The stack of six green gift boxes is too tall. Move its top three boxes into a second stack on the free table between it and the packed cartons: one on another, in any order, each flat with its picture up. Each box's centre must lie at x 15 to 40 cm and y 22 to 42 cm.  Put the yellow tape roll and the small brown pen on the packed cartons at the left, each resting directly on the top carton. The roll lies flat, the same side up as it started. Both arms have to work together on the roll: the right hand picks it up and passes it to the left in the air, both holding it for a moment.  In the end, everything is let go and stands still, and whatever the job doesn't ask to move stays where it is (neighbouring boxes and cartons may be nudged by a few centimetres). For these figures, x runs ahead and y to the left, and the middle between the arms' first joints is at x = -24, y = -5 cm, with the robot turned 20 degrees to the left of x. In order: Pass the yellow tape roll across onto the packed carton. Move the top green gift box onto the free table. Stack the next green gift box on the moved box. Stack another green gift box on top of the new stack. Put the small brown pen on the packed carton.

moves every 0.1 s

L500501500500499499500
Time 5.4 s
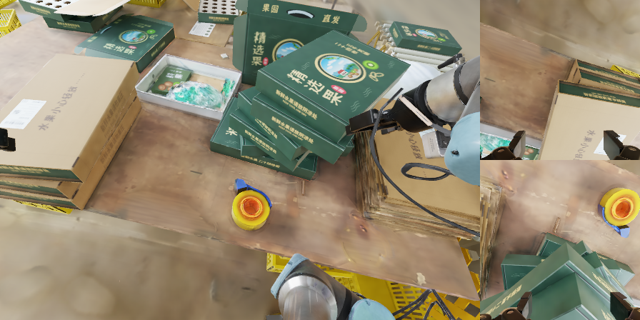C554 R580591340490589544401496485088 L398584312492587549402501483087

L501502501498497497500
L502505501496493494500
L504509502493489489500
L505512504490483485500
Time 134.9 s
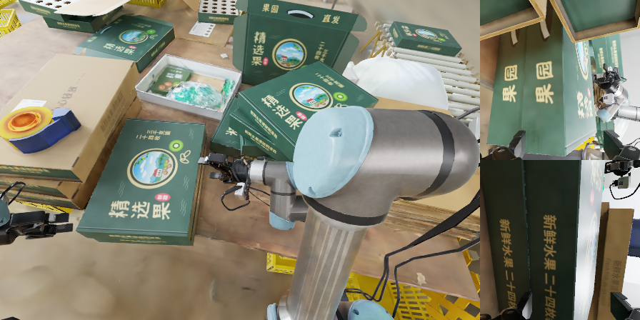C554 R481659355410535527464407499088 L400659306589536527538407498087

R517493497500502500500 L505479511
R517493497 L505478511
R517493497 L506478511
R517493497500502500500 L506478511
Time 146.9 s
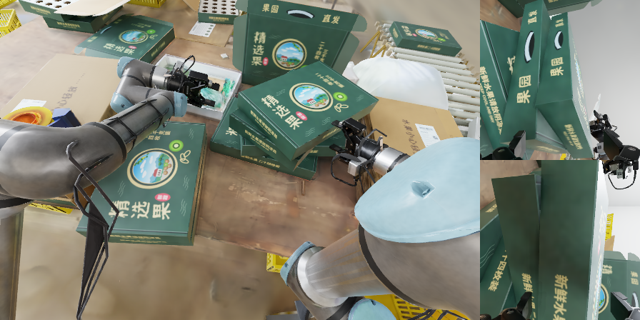C554 R587631377457536583475407527088 L495629410597522489519404479087

R514502511500505501500 L515505519
R512502509500504501500 L512504516
R511501509500504501500 L512504515501502500500
R510501508499503500500 L511504514
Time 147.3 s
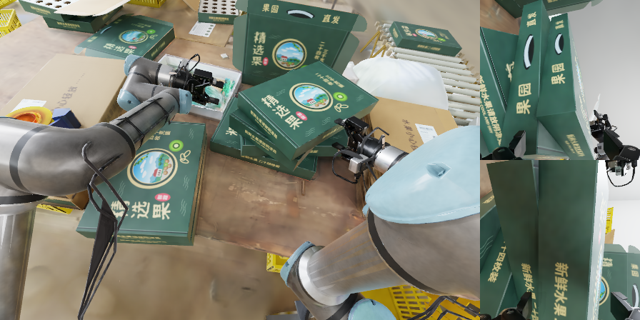C554 R590631379459536584476407528088 L498630414597521488518404478087

R510501508499503500500 L511504514501502500500
R510502508499503500500 L510504513
R509502507499503500500 L510504512
R509502507499503500500 L509504511500502499500
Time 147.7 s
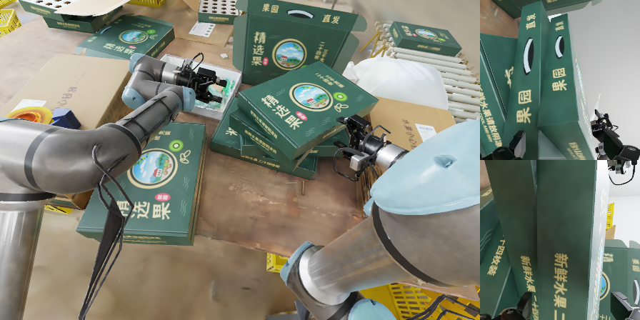C554 R592631381461536585476407529088 L501630417597521487518404477087

R508502506499503500500 L508504511
R507502506 L507503510
R506502505500503500500 L507503509
R506502505 L506503508
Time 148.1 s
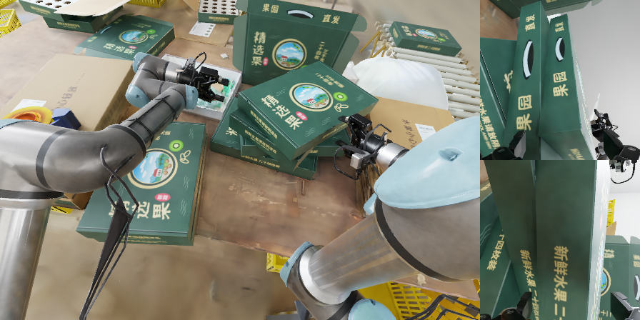C554 R594631383463536586477407529088 L503631419597521485517404477087

R505501504 L505503507
R505501504 L505503507
R504501503 L504502506500501500500
R504502503499502501500 L504502506
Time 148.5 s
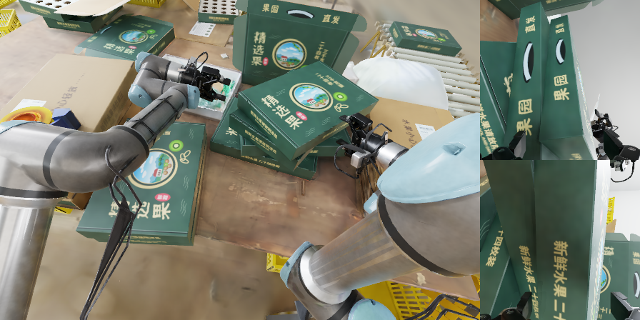C554 R595631384464536586477407529088 L504631421597520485517404477087

R504502502 L504502505
R503502502 L503502504
R503502502 L503502504
R503502502 L503502504
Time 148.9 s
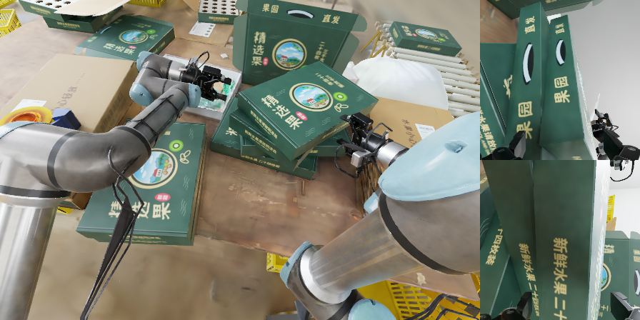C554 R596631384465536587478407530088 L505631422597520484517404477087

R503501502 L502502504
R503501502 L502502504
R503501502 L502502504
R503502502499501500500 L502502504500501500500
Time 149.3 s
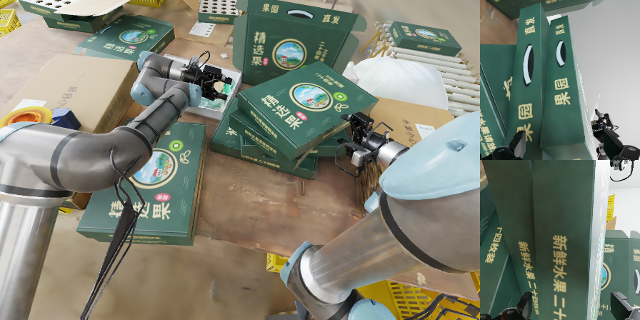C554 R596631385465536587478407530088 L505632423597520484516404477087

R503502502 L503502504
R503502502 L503502504
R503502502500502500500 L503502504
R502502502 L502502503
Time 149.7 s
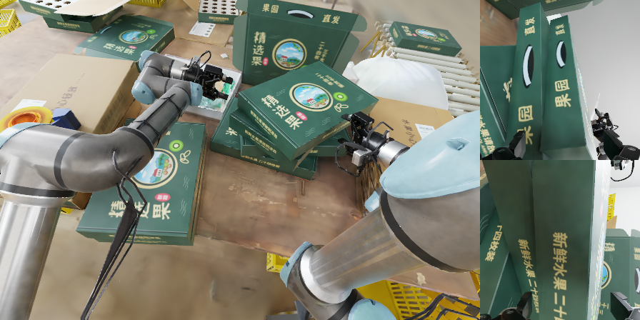C554 R597631385466536587478407530088 L506632423597520484516404476087

R501502501 L501502502
R501502501 L501502501
hold
R500502500
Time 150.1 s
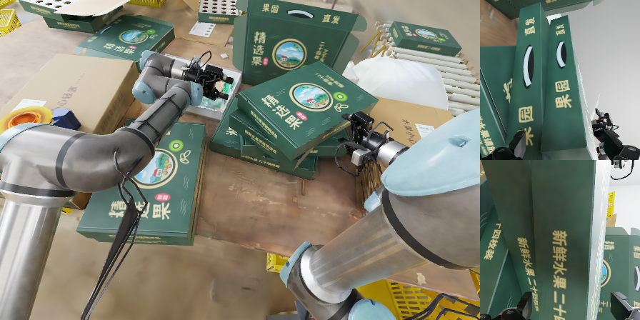C554 R597631385467536587478407530088 L506632424596520484516404476087

R500502499
hold
hold
hold
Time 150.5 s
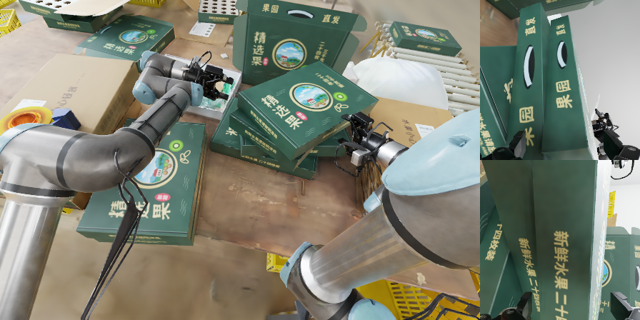C554 R597631385467536587479407530088 L506632424596520484516404476087

hold
hold
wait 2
R499502506500499500500
R498505511499498501500
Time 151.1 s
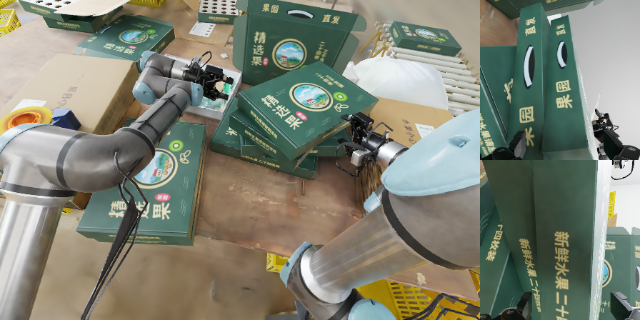C554 R597632385467536587479407531088 L506632424597520484516404476087

R496507515499497501500
R494508519
R493509520
R492509521
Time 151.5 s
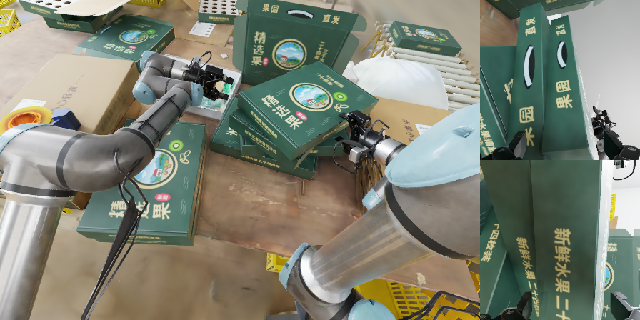C554 R596633389465537586479407531088 L506632424596520484516404476087

R492509520
R493508518
R493507516
R494505513
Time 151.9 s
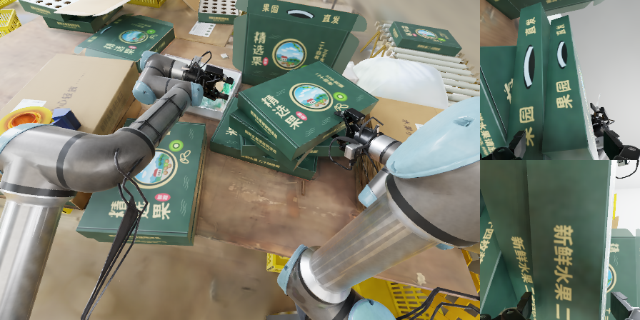C554 R595635394464537586479407531088 L506632424596520484516404476087

R495503511
R497502507500500500492
R498500505500500500492
R498499503500500500460
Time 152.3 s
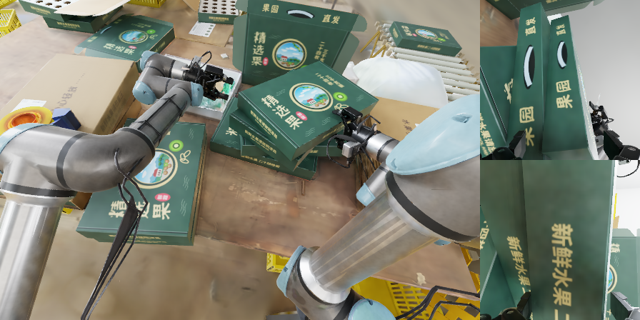C554 R594636395465537586479407531084 L506632424596520484516404476087

R499498502500500500460
R498493503497500499460
R497487504495500497460
R495486506495500496460
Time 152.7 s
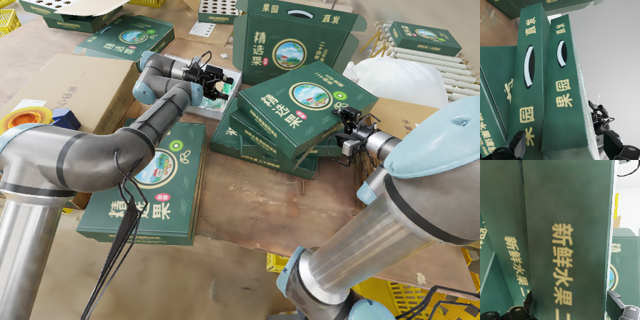C554 R594635396465539585478408533079 L506632424596520484516404476087

R494488508496500496490
R493491509497499497490
R493493509
R493494509
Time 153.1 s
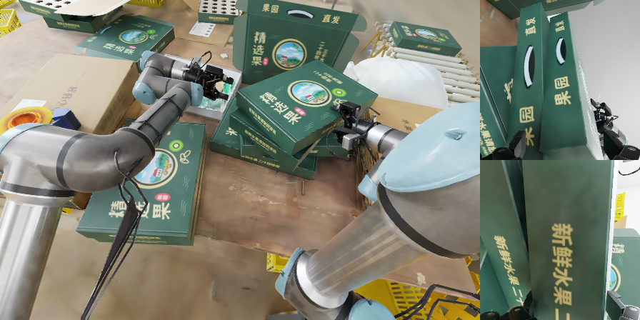C554 R593632398466542584476410536079 L506632424596520484516404476087

R493495508
R494495507499500499490
R494496507
R495496506
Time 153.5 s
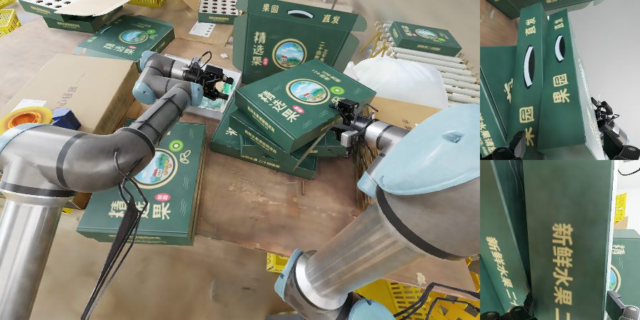C554 R591632399466543584475410536079 L506632424596520484516404476087

R495496506
R495497506
R496497505
R496497505
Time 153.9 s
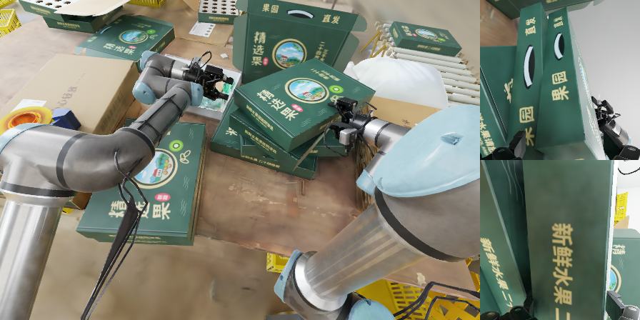C554 R591631400466544583475411537079 L506632424596520484516404476087

R496497505
R496497505500499499490
R496497505
R496497504
